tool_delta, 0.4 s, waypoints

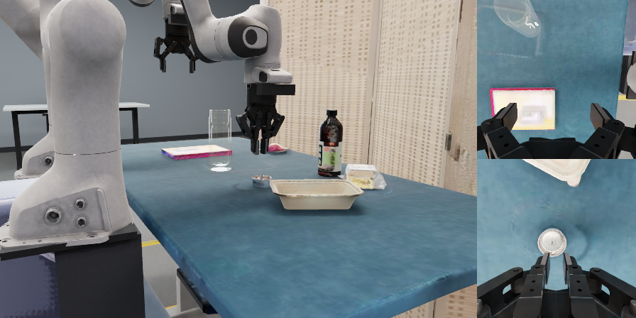R 54 156 980, -2 100 0, -89 -2 -46, 17. L -192 -40 1276, -1 100 -3, -89 -2 -46, 85. Camera 258, 0 19 98, 100 0 0

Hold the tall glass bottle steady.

R504494522502501499500
